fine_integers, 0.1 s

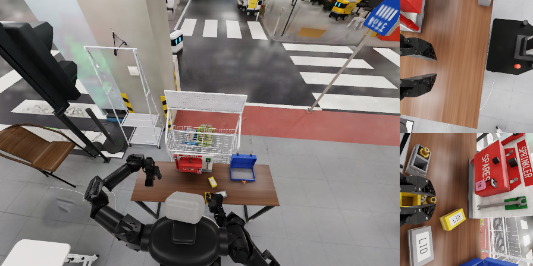R 320 -128 130, 76 27 -58, 21 -96 -18, 16. L 395 287 196, 0 0 -100, -13 99 0, 27. Camera -45 -56 1357, 62 2 -79, 5 -100 1
31989,-12769,13027,-25867,-1589,-12766,1592,39529,28701,19601,2011,-31319,-26,2743

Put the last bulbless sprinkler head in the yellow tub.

32135,-12731,13187,-25888,-1641,-12789,0,39519,28728,19585,2016,-31320,-28,2782
